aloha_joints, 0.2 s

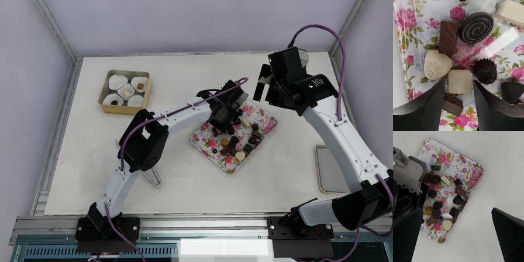R joints 22 79 86 -57 20 31, 327 -216 258, 68 -9 -72, -24 -96 -10, 87. L joints -47 133 108 -38 -3 -6, 363 -77 25, 35 -29 -89, -64 -77 -1, 36. Camera -171 0 948, 49 2 -87, 0 -100 -2
[-0.824, 2.320, 1.880, -0.656, -0.055, -0.112, 0.41, 0.390, 1.379, 1.493, -0.993, 0.356, 0.549, 1.00]

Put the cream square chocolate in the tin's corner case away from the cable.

[-0.823, 2.320, 1.881, -0.663, -0.050, -0.106, 0.40, 0.390, 1.379, 1.493, -0.993, 0.356, 0.549, 1.00]
